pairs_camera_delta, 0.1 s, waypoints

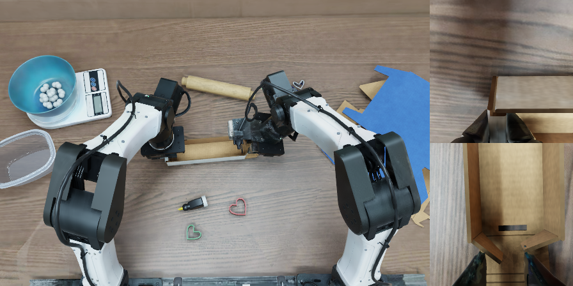R 94 9 917, -38 38 84, -7 -92 38, 26. L -123 27 927, 0 37 93, 100 -9 3, 8. Camera 900, -1 -36 -93

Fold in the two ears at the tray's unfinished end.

R: position x=-6 y=-1 z=+1 rotation rx=+0.5 ry=-0.9 rz=-0.9 grip=-1 | L: position x=+0 y=+0 z=+0 rotation rx=-0.5 ry=+0.8 rz=-0.2 grip=-8
